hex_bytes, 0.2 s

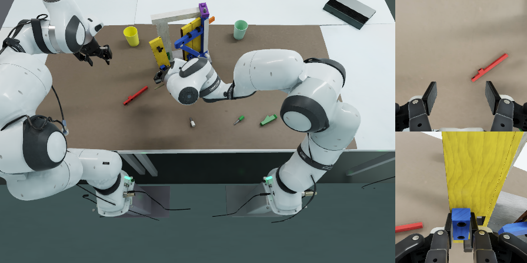R -156 852 683, -37 53 76, 86 -11 49, 22. L -426 800 674, -1 99 10, 100 0 9, 69. Camera 1034, 0 92 40, 100 0 0

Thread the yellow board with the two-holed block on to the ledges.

7DC87889C91F86A7EDFFE800800800800800800361
